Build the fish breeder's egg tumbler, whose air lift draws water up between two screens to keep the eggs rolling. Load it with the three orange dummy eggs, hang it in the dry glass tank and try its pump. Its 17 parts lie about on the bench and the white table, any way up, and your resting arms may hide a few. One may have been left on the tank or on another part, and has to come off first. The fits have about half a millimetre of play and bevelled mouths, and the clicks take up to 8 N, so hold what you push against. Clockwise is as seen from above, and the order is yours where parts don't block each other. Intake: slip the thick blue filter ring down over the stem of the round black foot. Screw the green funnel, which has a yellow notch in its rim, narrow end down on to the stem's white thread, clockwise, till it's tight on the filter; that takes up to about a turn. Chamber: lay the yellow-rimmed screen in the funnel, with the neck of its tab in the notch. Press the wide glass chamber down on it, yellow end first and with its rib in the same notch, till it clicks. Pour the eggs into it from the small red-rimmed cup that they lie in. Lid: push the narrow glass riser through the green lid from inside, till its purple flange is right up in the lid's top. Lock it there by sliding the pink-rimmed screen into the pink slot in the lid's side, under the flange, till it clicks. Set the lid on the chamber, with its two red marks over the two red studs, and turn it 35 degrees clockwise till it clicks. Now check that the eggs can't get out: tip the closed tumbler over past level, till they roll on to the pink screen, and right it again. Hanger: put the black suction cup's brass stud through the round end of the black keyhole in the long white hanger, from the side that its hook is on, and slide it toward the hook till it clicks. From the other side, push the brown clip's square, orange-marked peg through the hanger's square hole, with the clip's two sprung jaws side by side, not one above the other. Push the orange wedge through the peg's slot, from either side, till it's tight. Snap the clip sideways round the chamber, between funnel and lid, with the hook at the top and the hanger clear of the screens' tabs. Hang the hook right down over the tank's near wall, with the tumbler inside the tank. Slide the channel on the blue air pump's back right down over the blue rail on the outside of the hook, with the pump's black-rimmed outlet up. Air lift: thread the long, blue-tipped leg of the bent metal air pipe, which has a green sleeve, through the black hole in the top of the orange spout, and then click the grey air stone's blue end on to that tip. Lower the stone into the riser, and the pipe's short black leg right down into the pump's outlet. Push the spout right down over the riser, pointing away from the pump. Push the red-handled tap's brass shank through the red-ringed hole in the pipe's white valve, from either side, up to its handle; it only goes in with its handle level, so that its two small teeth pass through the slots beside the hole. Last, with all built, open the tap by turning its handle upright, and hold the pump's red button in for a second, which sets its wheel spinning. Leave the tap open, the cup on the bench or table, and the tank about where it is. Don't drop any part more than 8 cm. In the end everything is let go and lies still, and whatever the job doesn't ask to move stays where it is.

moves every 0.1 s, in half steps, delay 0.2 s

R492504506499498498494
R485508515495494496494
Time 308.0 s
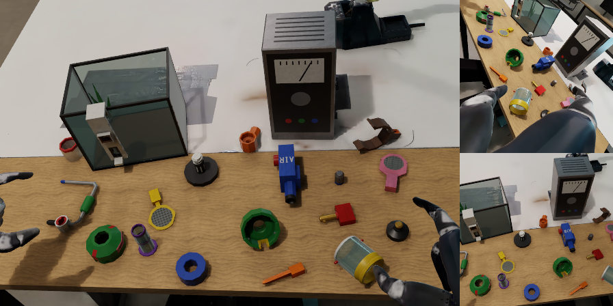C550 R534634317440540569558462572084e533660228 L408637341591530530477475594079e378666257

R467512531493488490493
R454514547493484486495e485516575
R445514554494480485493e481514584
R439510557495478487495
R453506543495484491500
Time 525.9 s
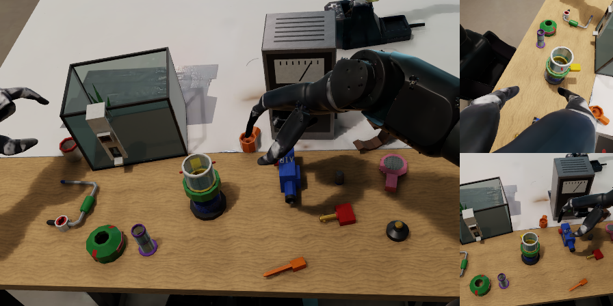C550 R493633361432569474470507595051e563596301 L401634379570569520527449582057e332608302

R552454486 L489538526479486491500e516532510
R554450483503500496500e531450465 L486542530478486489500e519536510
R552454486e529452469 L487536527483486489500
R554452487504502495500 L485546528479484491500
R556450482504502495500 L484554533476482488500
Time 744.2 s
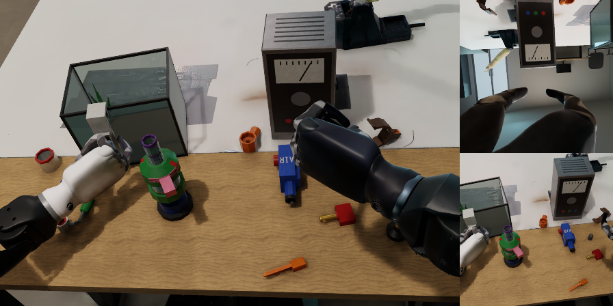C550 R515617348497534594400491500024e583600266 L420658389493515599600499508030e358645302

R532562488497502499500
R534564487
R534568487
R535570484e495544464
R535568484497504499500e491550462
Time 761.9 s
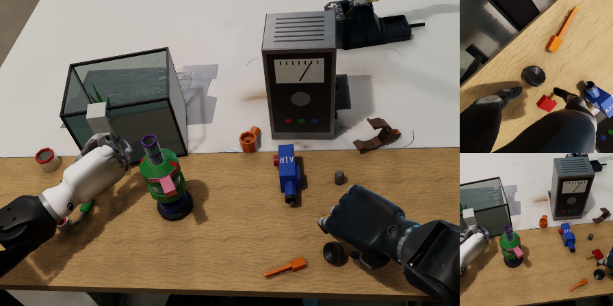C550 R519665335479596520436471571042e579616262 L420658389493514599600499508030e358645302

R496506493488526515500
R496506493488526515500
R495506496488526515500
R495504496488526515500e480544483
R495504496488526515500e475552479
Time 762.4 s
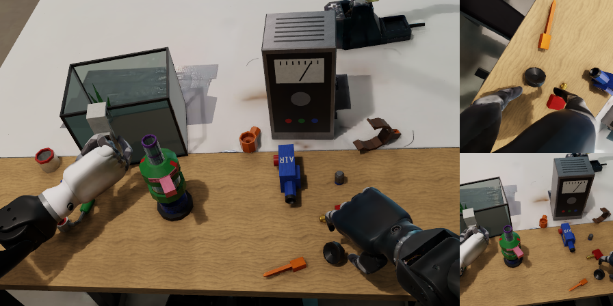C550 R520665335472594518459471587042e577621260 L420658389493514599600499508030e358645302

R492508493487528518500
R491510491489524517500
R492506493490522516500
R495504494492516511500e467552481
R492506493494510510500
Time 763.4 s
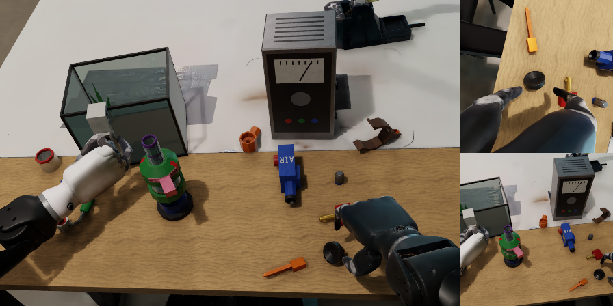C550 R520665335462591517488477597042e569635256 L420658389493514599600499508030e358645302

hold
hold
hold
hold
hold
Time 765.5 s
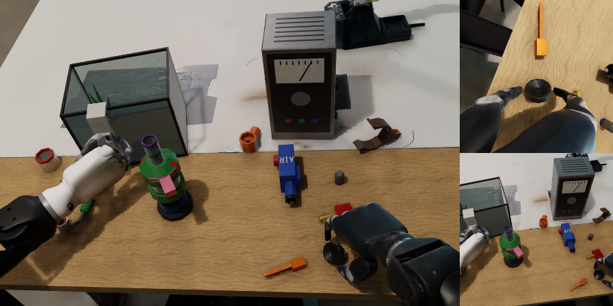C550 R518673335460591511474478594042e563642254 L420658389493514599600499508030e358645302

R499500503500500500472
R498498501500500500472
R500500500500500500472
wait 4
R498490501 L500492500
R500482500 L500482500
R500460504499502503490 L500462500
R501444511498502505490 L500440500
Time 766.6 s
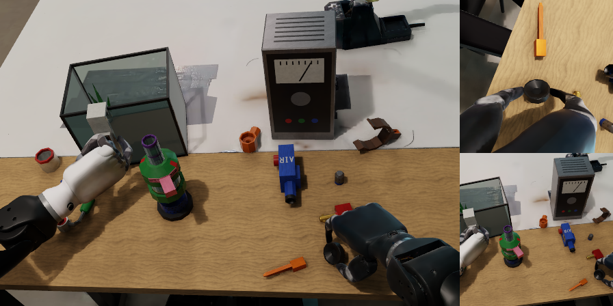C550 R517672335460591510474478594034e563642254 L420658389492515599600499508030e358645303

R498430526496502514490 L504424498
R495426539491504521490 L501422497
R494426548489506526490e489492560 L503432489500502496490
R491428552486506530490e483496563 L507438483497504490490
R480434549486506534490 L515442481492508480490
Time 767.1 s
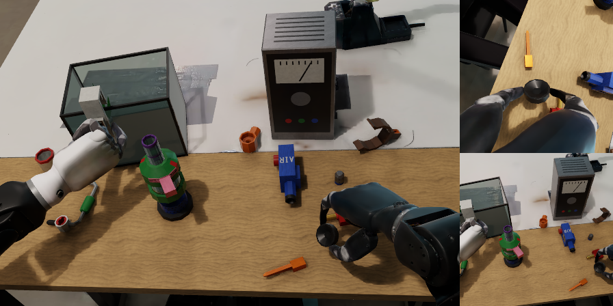C550 R516658340446584503479483596034e564639263 L421645387494517598600498506030e354640305

R480436547486506534490 L518444484486510473490
R481440542485506535490 L521444489485512472490
R482444539484506533490 L524444490484512470490
R483446536484506533490 L524448490483512468490
R479446534484506533490 L523452488483512468490
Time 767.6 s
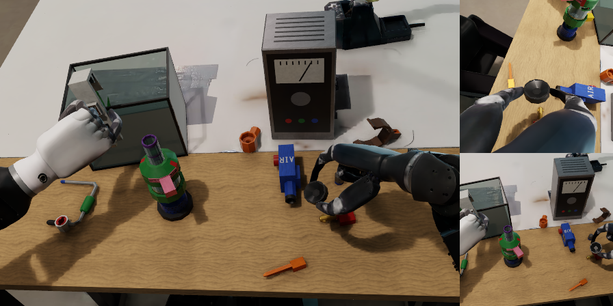C550 R513646348425566495487493599033e561637274 L426635383506530595598479501030e352638306

R480448531484506533490e495482534 L525456487484512470490
R479450529485506535490e498480530 L527458488483514468490
R484456529484506533490 L529460487482514466490
R484458526483506532490 L527462488483512468490
R479458525482506534490 L527464486483512468490
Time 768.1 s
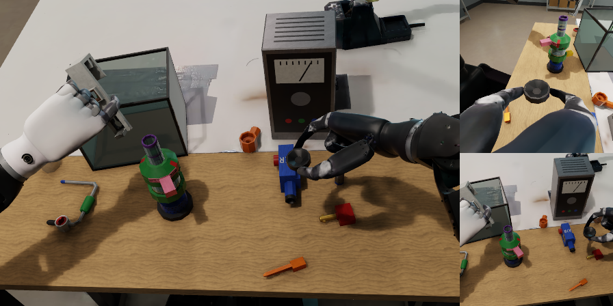C550 R508634355407536491493508599033e559634282 L432626380528543586586450498030e355638308

R477458521483504536490e519468515 L527464486482512466490
R482462521484506533490 L527466486482514466490
R492470520482508525490 L527468486482514466490e519510506
R490468519483508527490e520468508 L526472489482512466490
R488472515483506527490 L526474489483510468490
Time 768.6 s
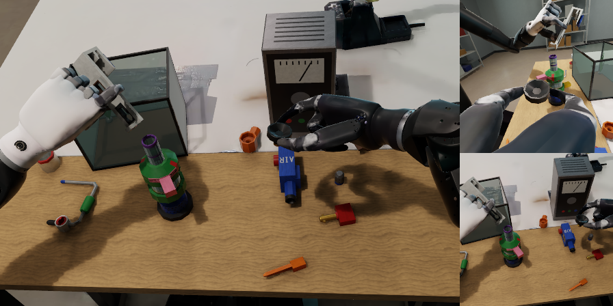C550 R503625360401504491492520598033e559631286 L439620376548547574571429499030e359641309

R487470514483504532490 L526476489482512466490
R481472512483504532490 L526476489482512466490
R479476511483506532490e497498504 L524480490481510467490
R477476508481504533490 L525484487480512466490
R479478507483504532490 L525486487480512466490
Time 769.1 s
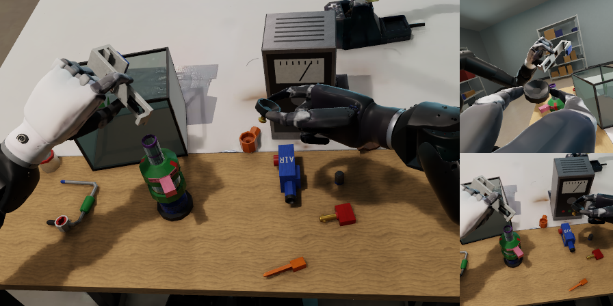C550 R499618363404471500489535593033e560628287 L446615372569542559547412507030e366646309

R477478503484504533490 L523490488480510466490
R475484500482504534490 L523492488480510466490
R474486498480504535490e487522493 L523492488480512466490
R474486498480504535490e486522491 L523496488478512466490
R475488495483504532490 L523498488478512466490
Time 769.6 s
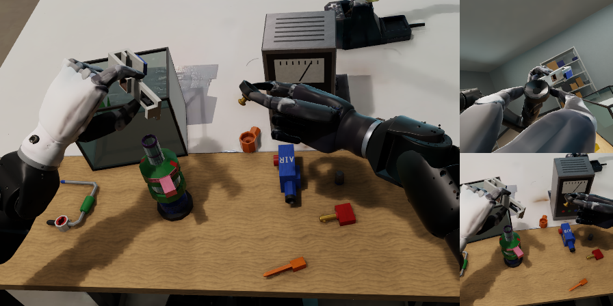C550 R494612365418444511481545587033e557632287 L454612368586528543521404520030e376652307

R474488493484504533490 L525500487478510466490
R473488492483504536490 L523500488480510466490
R474492489481504537490e482526487 L525504487480512466490
R473494487481504537490e487522484 L526510489479512468490
R470502482484504529490 L525512487480512470490
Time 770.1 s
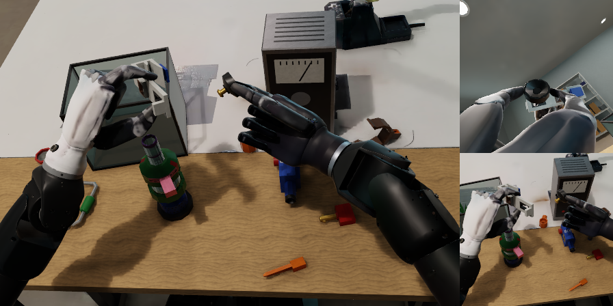C550 R488608364439424524469551581033e551640284 L460611365595509530497407537030e386658302

R474502480484504526490 L520514487481510472490
R480502483490500519490 L511510492488506481490
R485502488497500511490e495506496 L507508496493502490490
R487500493499502507490e500500500 L504504498496502493490
R484500490497500504490 L502502499496502493490
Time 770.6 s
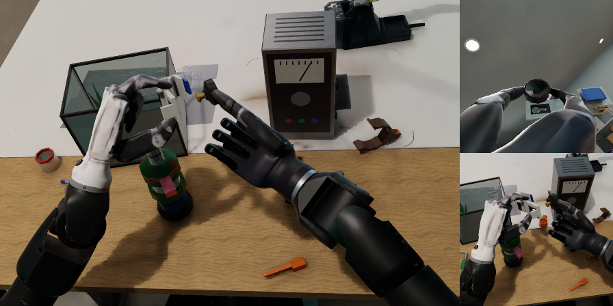C550 R482609361455418534462553576033e546645281 L465613362597495523484414549030e394662298

R486496491 L502502499496502493490
R490496494500500504490
R490498494
R487500493
R491500496
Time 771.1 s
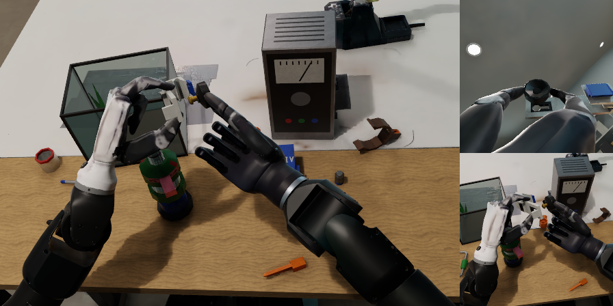C550 R479609359457417535460553575033e546646281 L466614362597492522482416551030e396662297

hold
hold
hold
R501498497500506500490
R499500494500510500490
R497500490500508500490
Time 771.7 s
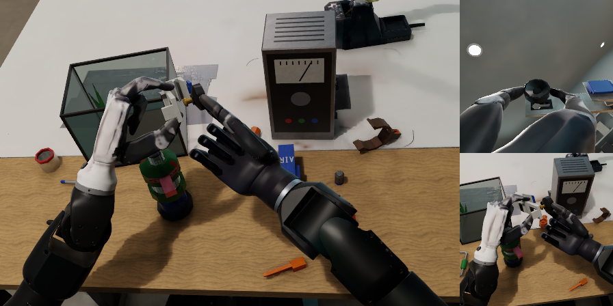C550 R478609359457417536462553576033e544647281 L465614362597491522481416551030e396662297

R497500490498508501490
R499498494
R498498496
hold
hold
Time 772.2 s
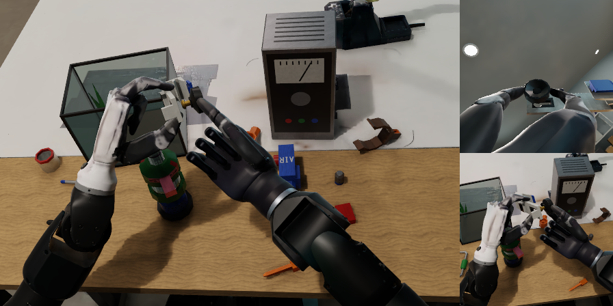C550 R477609357459417539465553577033e543649279 L465614362597491522481416551030e396662297

hold
R499500498
R496500497500504500490
R493500495
R489498492
R487500493
R488500495
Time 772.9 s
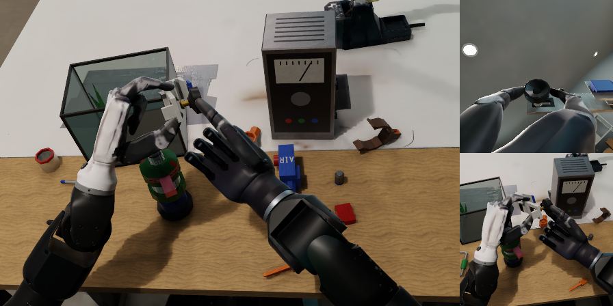C550 R476609356460417540467553578033e542650279 L465614362597491521481416551030e396662297

R488500495
R487498493
R487498493
R490498494
R494498497
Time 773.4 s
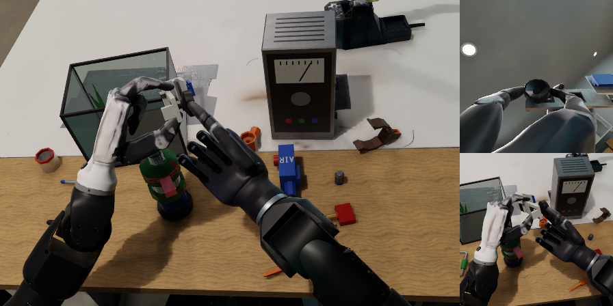C550 R474609356460417540467554578033e540650279 L465614361597491521481416551030e396662297

R496498497
hold
hold
R499500498500504500490
hold
R496500497499504503490
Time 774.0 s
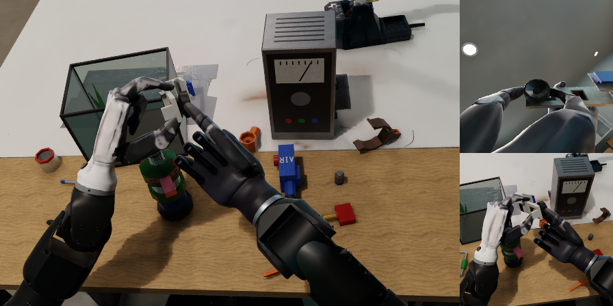C550 R474609355460417540468553579033e539651279 L465614361597491521481416551030e396662297

R497500499501506502490
hold
hold
hold
hold
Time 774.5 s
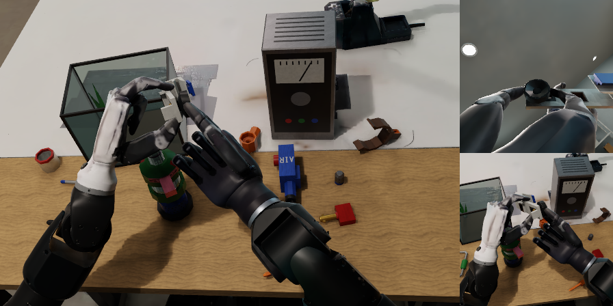C550 R474609355463417541470553580033e538652278 L465614362597491521481416551030e396663297

R496502502
R496504505
R495506507
R494508510
R493508513 L501498497
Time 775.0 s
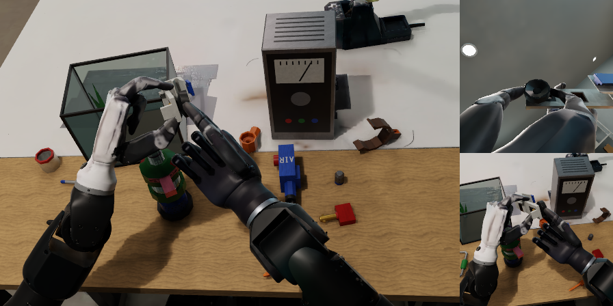C550 R473609356463417541470553580033e537652278 L465614362597491522481416551030e396663297

R491508514 L502496495
R495506512 L503494492
R496506509497500499490 L503492489504504498490
R497508506 L505492488504504498490e492496506
R499508507 L508494489
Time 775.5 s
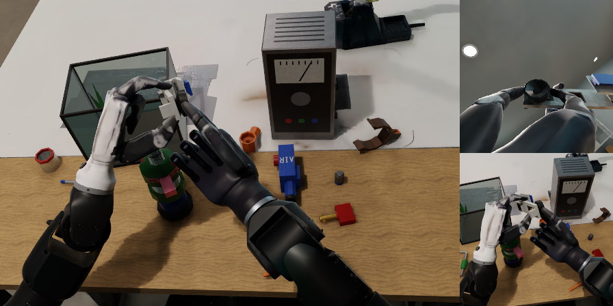C550 R472610357464416540469552580033e536652279 L464614363597491523480417551030e396663296

R501506506 L510496488
R501506506 L508494489
R501506506 L508494489
R501506506 L508494489
R501504506 L508494489
R501504506 L507494492
R501504506 L507494492
R501504506 L506494490
R501504506 L506494490
R501504506 L507494492
R501504506 L507494492
R501504506 L506494490
R501504506 L507494492
R501504506 L507494492
R499504507497498499490 L503498494
R497502506497492499490 L501500497500500500490
R495502507501492497490
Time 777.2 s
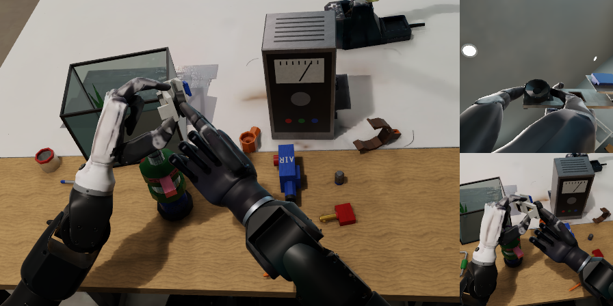C550 R472610357463416541468552579033e536652279 L464615363597491524480417551030e394662297

R493502508504492498490 L503500496
R495504507504496498490 L503498496
R496502505506500499490 L498500501500500500490
R497504504 L499498498
R497506504500502500490 L501496497502500499490
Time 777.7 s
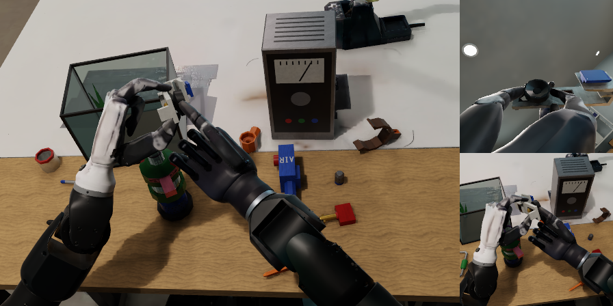C550 R471611359461416538466551579033e536651281 L464614362597491522480416551030e394662297

R497506504 L503498496
R497506504 L503498496
R499506503 L503498496
R499506503 L503498496
R499506503 L503498496
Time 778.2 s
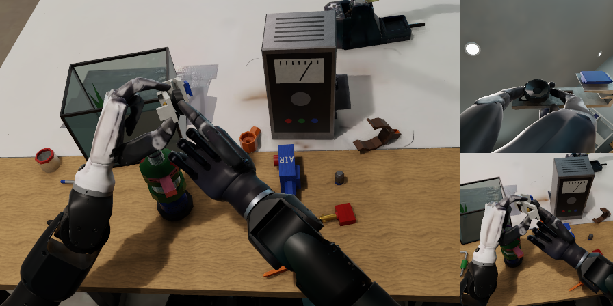C550 R471611359461416537466551579033e536651281 L464614362597490523480416551030e394662297

R499506503 L503498496
R498506501 L503498496
R499504503 L502498495
R499504503 L502498495
L503496496
L503496496
L503496496
L503496496
L503496496
L503496496
L503496496
R500502500 L501498497
R500500500 L501500497
R500500500500500500514
R501500502500500500514
R501500502500500500510
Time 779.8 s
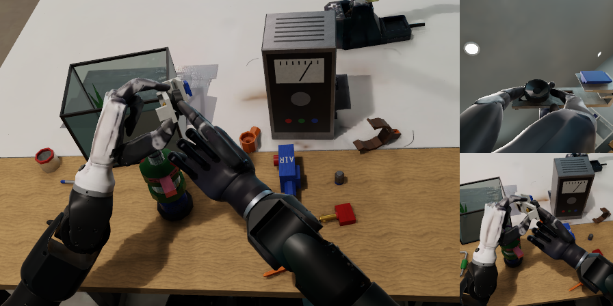C550 R471611359461416537466551579033e536651281 L464614362597490523479416550030e394662297

hold
hold
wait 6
R503508496
R503514494
R512530489
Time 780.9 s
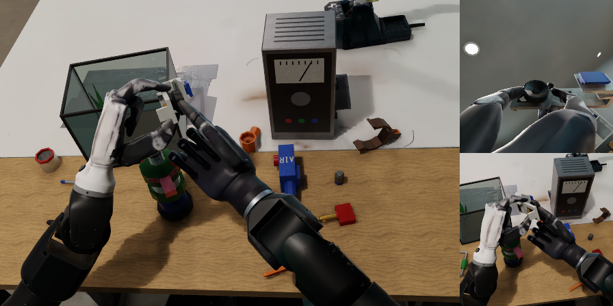C550 R471611359461416537466550579038e536651281 L464614361597490522480416550030e394662297

R518544484
R536548483 L496498505
R552542484 L494498505
R573516484 L494502510
R582496484 L493506513496494500490
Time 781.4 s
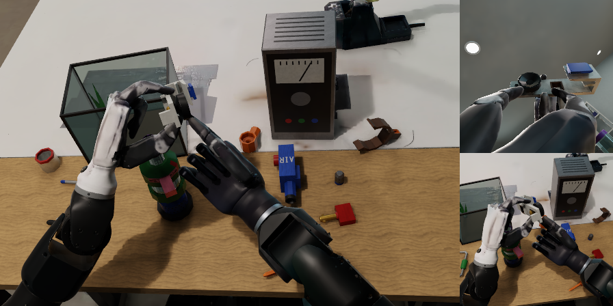C550 R476620357460417538466552578038e540652276 L466613360598490520481415550030e394662296

R568488487 L494506510
R567488485 L497504506
R572484482 L497504504
R565486486 L497504504
R567486485
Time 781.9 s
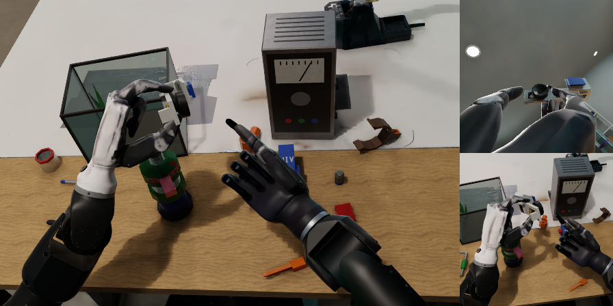C550 R491620355460417539466553578038e550649270 L465614361597490521480416551030e395662296

R567486485
R563486487
R555488489
R545488487
R537488489
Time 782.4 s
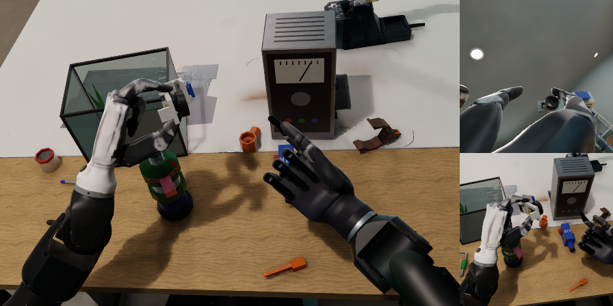C550 R504619353460417539466553578038e558644265 L465614361597490522480416551030e395662296

R531488490
R527488491
R520488492e520482494
R518488491e520480496
R519488492
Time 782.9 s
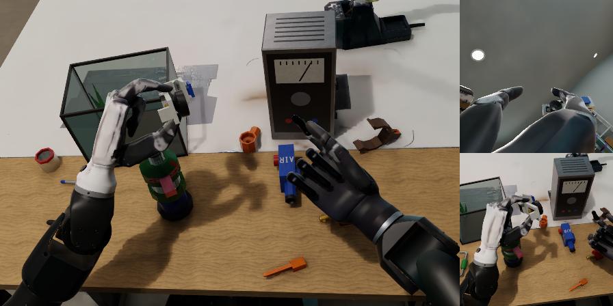C550 R511619351460417539466553578038e562641263 L465614361597490522480416551030e395662296

R520484494
R517484493
R510484493
R503486494
R502486495
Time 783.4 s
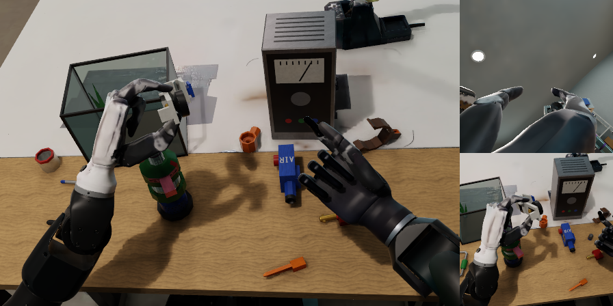C550 R514619351460417540467553578038e565639262 L465614361597490522480416551030e395662296

R502486495
R502486495
R502486495
R503490496
R501494497
R501496497
hold
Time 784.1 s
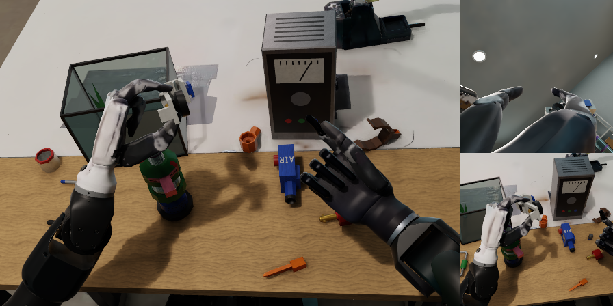C550 R515618351460417539467552578038e565638262 L465614361597490522480416551030e395662296

hold
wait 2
L501498497504498503490
L503496496509498504490
L504492495516494510490
L505488493523492513490
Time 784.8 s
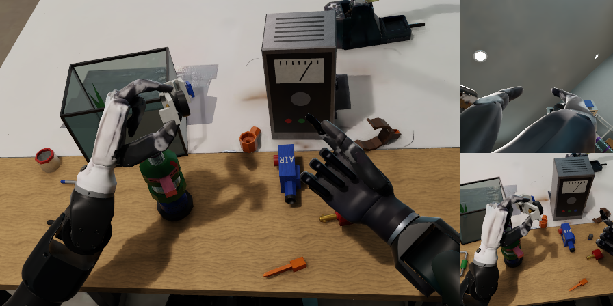C550 R515617350460417538466552578038e565638261 L465614361597491523481415549030e395662297

L507484492528490515490
L506482490531488515490
L508482489529490516490
L509482491529490516490
L506480490532488517490
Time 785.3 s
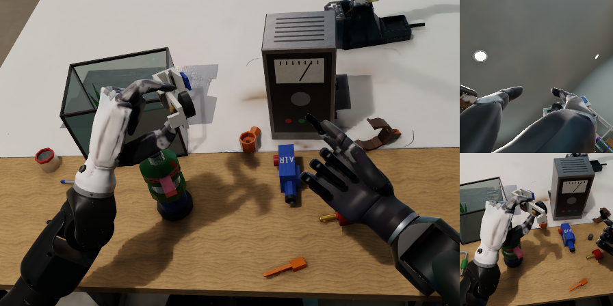C550 R515617350460417538466552579038e565638261 L466612360595498531488405529030e394661299

L508480489531488515490
L506480490531490515490
L506480490531490515490e484484524
L506480490529490516490
L506482490528490515490
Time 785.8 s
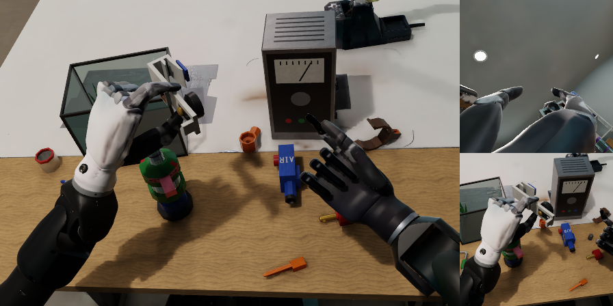C550 R515617350460417538466552579038e565638261 L468609358591503542502400503030e392659303

L505486493521494509490
L502488495512496505490
L501492497506498503490
L501494497
L501496497
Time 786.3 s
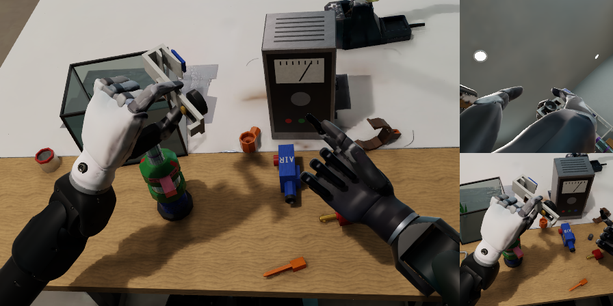C550 R515617350460417538466552579038e565638261 L469607357587503549511402486030e389657306

hold
hold
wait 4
R493498499495500498500
R487498498492500497500
R473494492483498493500
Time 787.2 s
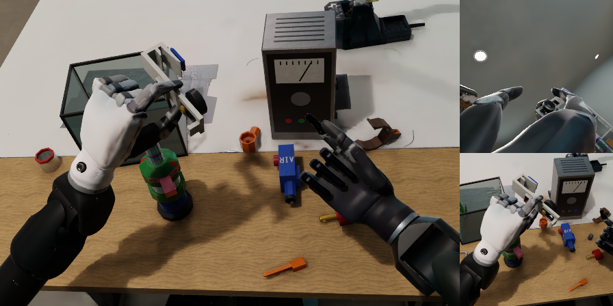C550 R514617350461417539466553578038e566638261 L469606357587503548512402485030e389657306

R462492488475496491500
R453486480472494490505
R449486480469494489505
R446482479468494487506
R445480481470494486505
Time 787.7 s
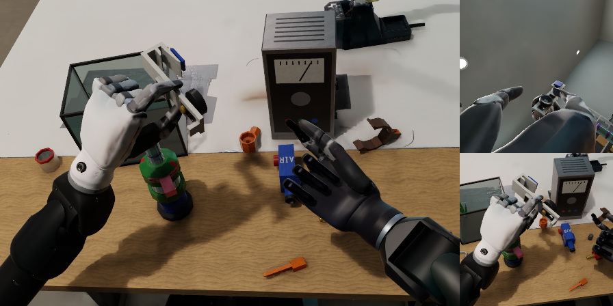C550 R506615348455431556469571563040e569634262 L469606357587503548512402485030e389657306

R445478481471494488505
R443476482471492488500
R445474481474492489505
R451472485481494490500
R459476490486494491500
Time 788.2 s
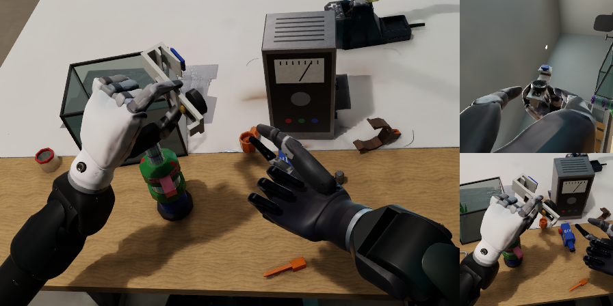C550 R494613343448456573475590537044e570627270 L469606357587503548512402485030e389657306

R464482492487494493500
R471484493488496495500
R474486493491496496500
R478488496494496497500
R479492495494496497500
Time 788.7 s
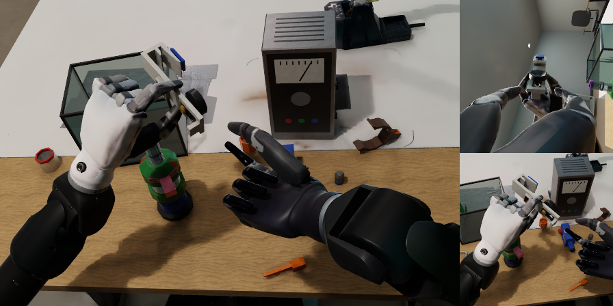C550 R487609341444469577480595524045e569622281 L469606357587503548512402485030e389657306

R485494497
R485494497496498497500
R485498497492498497500
R486496496495498498500
R492494497
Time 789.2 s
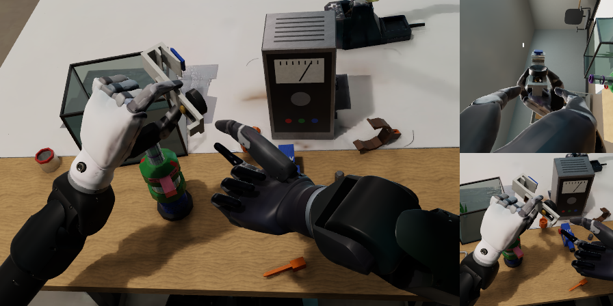C550 R484608340443474578481597518045e567620286 L469606357587503548512402485030e389657306

R495498498e501488506
R496502500e503490505
hold
hold
hold
